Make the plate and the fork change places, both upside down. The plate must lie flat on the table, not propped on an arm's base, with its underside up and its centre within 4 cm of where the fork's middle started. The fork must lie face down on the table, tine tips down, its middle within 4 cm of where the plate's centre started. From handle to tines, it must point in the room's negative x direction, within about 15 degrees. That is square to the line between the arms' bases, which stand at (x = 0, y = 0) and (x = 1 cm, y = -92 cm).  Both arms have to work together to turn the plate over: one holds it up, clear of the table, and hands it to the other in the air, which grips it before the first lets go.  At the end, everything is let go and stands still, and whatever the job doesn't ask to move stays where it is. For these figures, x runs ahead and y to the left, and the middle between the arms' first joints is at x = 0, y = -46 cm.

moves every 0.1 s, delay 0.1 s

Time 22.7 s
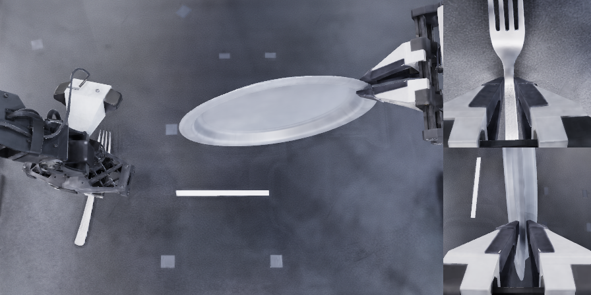C573 R539642307421561504497490599005 L446698290497600500598503481007

L507458501500509493493
L512453501502521486493
L514454500503530481493
L513457499507537478493
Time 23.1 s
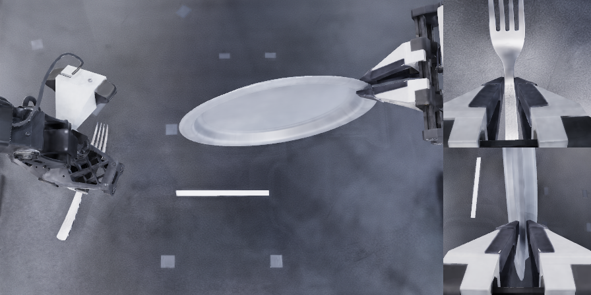C573 R539642307421561504497490599005 L448684290509600500591492458007

L510460498509540477493
L509460498513541476493
L508461497515540476493
L508461497519539476493
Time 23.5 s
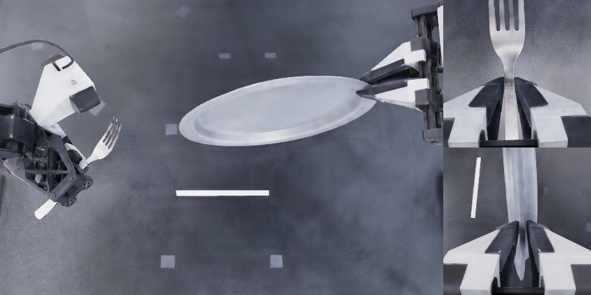C573 R539642307421561504497490599005 L450672291536593502554481418007

L509461497521538476493
L511461495524536477493
L512461495526534477493
R493498505504499500496 L510461494529533477493
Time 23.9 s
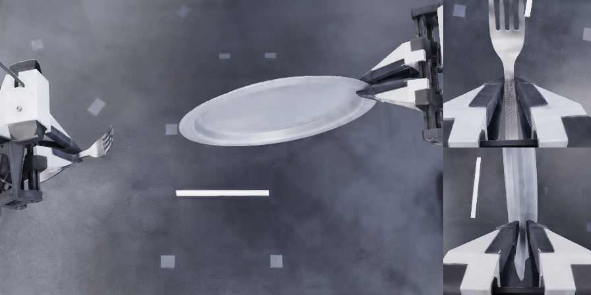C573 R539642307421561504497490599005 L452659290561579505507501400007

R487495510507499500496 L509459495531531476493
R469494519517496500496 L508458495533528476493
R455493524526493500496 L508458495534526477493
R439499521534489501496 L509458492536524477493
